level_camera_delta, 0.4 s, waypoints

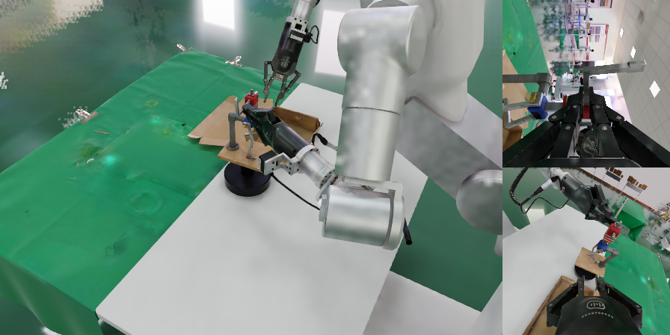R 63 797 1156, -32 79 -52, -95 -29 13, 30. L -7 715 992, -59 -2 81, 2 -100 -2, 7. Camera 1033, 0 68 73, 100 0 0

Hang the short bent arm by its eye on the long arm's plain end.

R515557522544476503499 L500500500500500500493
